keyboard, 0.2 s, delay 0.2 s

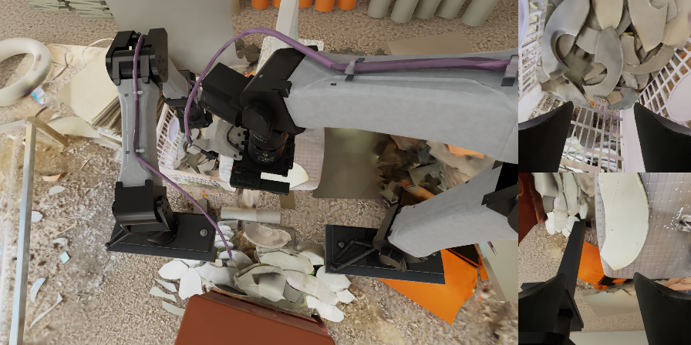R 16 476 204, -12 99 3, 14 -1 99, 80. L -265 827 536, -9 95 30, 98 3 18, 68. Camera 1063, -4 92 40, 100 5 0

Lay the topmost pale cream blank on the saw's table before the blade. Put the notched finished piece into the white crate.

R> a1 r7 j1 x1 L> r11 w1
